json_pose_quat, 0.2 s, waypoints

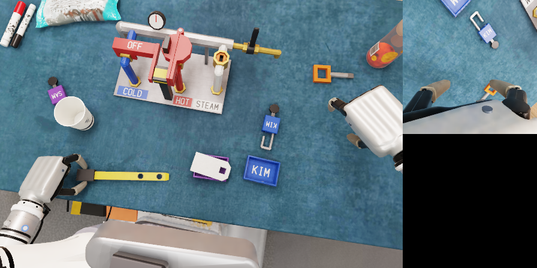R 322 -305 190, 15 14 -98, 72 67 21, 57, tips -3 60 127, -3 137 134, -9 86 77, -27 85 72, -46 91 69. L 142 255 18, 15 -52 -84, 98 18 6, 29, tips -2 70 134, 0 123 142, 10 86 85, 28 87 81, 46 93 78. Camera 127 -52 755, 22 4 -97, 15 -99 -1
{"right": {"position": [0.322, -0.305, 0.190], "rotation": [0.041, 0.397, 0.912, 0.096], "gripper": 0.057, "thumb": [-0.003, 0.060, 0.127], "index": [-0.003, 0.137, 0.134], "middle": [-0.009, 0.086, 0.077], "ring": [-0.027, 0.085, 0.072], "little": [-0.046, 0.091, 0.069]}, "left": {"position": [0.142, 0.255, 0.018], "rotation": [0.236, 0.619, 0.732, -0.158], "gripper": 0.029, "thumb": [-0.002, 0.070, 0.134], "index": [0.000, 0.123, 0.142], "middle": [0.010, 0.086, 0.085], "ring": [0.028, 0.087, 0.081], "little": [0.046, 0.093, 0.078]}}

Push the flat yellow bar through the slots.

{"right": {"position": [0.321, -0.305, 0.190], "gripper": 0.063}, "left": {"position": [0.156, 0.265, 0.056], "rotation": [0.242, 0.622, 0.727, -0.161], "gripper": 0.000}}
